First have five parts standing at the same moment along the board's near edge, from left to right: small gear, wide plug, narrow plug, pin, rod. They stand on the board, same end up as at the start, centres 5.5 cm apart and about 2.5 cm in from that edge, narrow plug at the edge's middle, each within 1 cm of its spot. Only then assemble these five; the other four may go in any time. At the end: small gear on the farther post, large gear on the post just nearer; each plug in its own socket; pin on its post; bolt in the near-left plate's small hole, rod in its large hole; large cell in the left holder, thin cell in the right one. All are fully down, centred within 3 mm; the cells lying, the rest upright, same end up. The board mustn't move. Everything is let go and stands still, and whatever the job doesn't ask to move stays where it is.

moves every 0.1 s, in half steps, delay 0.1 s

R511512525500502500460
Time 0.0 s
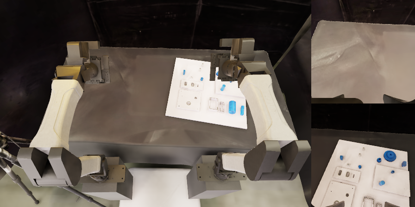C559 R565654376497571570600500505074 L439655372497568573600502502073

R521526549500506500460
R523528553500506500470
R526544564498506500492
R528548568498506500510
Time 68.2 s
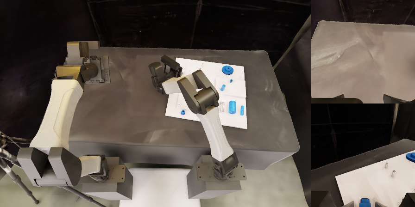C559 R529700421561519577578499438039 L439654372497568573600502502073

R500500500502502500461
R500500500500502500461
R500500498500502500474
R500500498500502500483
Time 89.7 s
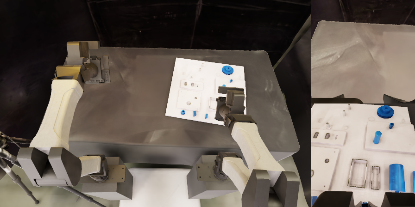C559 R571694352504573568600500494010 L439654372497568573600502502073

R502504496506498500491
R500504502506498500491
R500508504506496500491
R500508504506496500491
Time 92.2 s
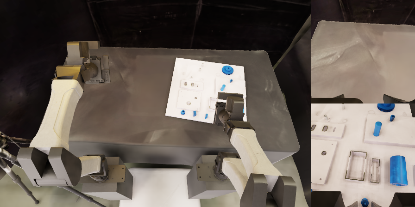C559 R572698350504572569600500494025 L439654372497568573600502502073

R513432549502504500500
R520446571500506500508
R525462582500506500508
R527474582500506500500
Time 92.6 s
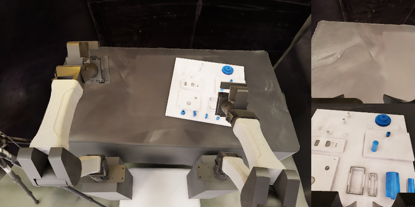C559 R573689359505573568600499493034 L439654372497568573600502502073

R527476592504506500500
R526472600510506501500
R524470602512506501500
R519472581514506501500
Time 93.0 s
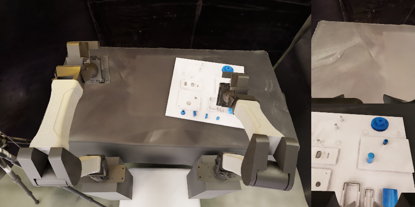C559 R576689368507575565600499490033 L439654372497568573600502502073

R518476571514504501500
R516482563512504501500
R516486563510504501500
R515484559510504501500
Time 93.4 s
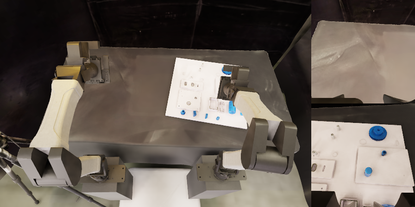C559 R578689376508574567599499489033 L439654372497568573600502502073

R513482553510504501500
R513482549510504501500
R513484547510504501500
R513486545508504500500
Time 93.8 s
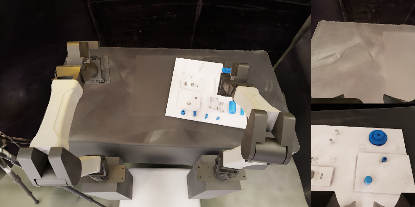C559 R579689381508574567599499489033 L439654372497568573600502502073

R514486543508504500500
R514486541508504500500
R512486535508504500500
R510486529508504500500
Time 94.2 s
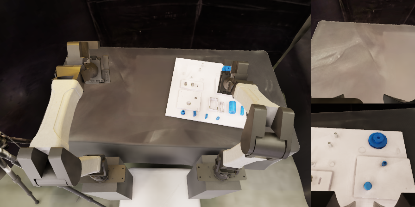C559 R580689383508574567599499489033 L439654372497568573600502502073

R511486527508504500500
R511484525508504500500
R511484525508504500500
R509486525508504500500
R507486522508504500500
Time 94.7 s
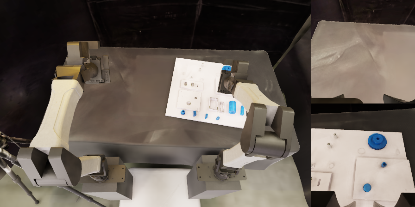C559 R580688384509573567599499488033 L439654372497568573600502502073

R503492514506502500500
R502496506
hold
hold
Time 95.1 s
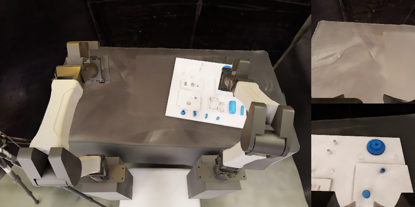C559 R581687387509571570599500487033 L439654372497568573600502502073

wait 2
R505504514
R510506531
R510516533
R507522524
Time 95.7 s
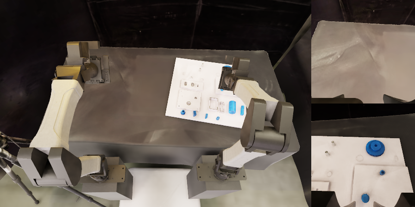C559 R582688389510572569599500486033 L439654372497568573600502502073

R501518510
R500518504
R498520500
R498526496
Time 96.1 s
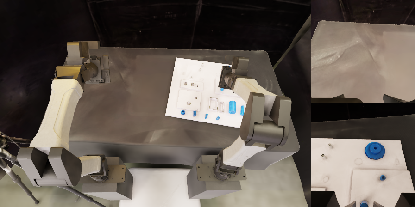C559 R583690392510571570599500486033 L439654372497568573600502502073

R497534490
R497540486494498502500
R497540486494498502500
R497536486494498502500
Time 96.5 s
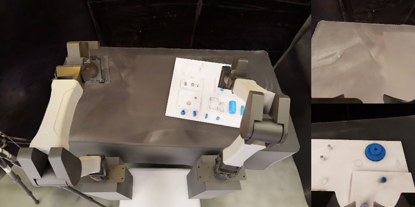C559 R583692393510570571599500486033 L439654372497568573600502502073

R495530486
R495524486
R495520486
R495520484
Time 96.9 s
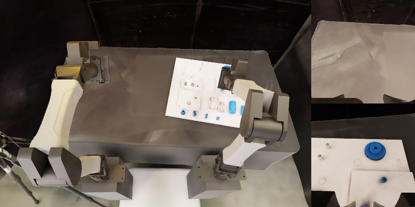C559 R583693394510570571599500486033 L439654372497568573600502502073

R493522482494496500500
R493522482494496502500
R495518484496496500500
R496508492
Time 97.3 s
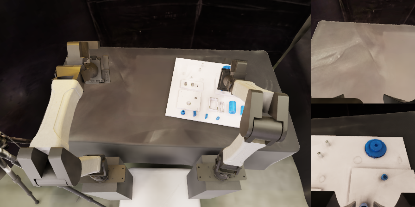C559 R583695392510571570599500486033 L439654372497568573600502502073

hold
R500496502
R500496502
hold
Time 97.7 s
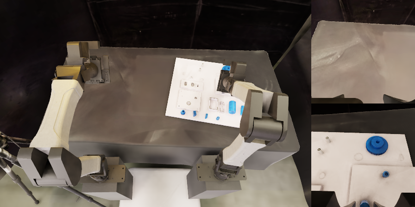C559 R583696391509572569599500487033 L439654372497568573600502502073

hold
hold
hold
R500496500
R500496500500500500467
